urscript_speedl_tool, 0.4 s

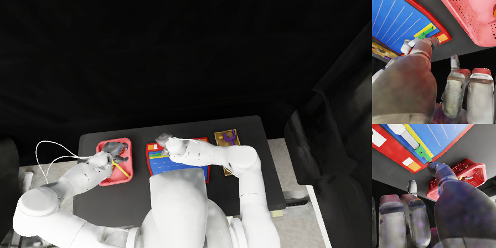R -145 1154 394, -14 99 -3, 28 1 -96, 34, tips -51 -73 197, -47 -115 197, -26 -77 96, -8 -80 90, 10 -87 79. L -336 1126 354, 19 98 7, -20 -3 98, 35, tips -49 73 195, -47 116 195, -25 79 99, -6 81 93, 14 87 83. Camera 1295, -1 90 43, 100 1 0

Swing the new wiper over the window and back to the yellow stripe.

speedl(in_tool([0.013, 0.002, -0.040, 0.00, 0.00, 0.00]), a=5) # right
rq_move(161) # right
set_thumb([0.000, 0.000, 0.000]) # right
set_index([0.000, 0.000, 0.000]) # right
set_middle([0.000, 0.000, 0.000]) # right
set_ring([0.000, 0.000, 0.000]) # right
set_little([0.000, 0.000, 0.000]) # right
speedl(in_tool([0.000, 0.000, 0.000, 0.00, 0.00, 0.00]), a=5) # left
rq_move(157) # left
set_thumb([0.000, 0.000, 0.000]) # left
set_index([0.000, 0.000, 0.000]) # left
set_middle([0.000, 0.000, 0.000]) # left
set_ring([0.000, 0.000, 0.000]) # left
set_little([0.000, 0.000, 0.000]) # left
